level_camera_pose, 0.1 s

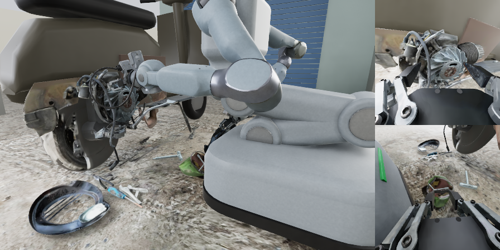R 155 373 1132, -74 59 -33, -45 -8 89, 37. L -297 79 962, -62 17 76, 74 -20 65, 101. Camera 551, 0 26 96, 100 1 0
R539593533426559467455492589037 L426520490438517576574480565101

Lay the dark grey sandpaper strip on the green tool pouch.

R540596529427559464451492587026 L426520490438517576573480565101
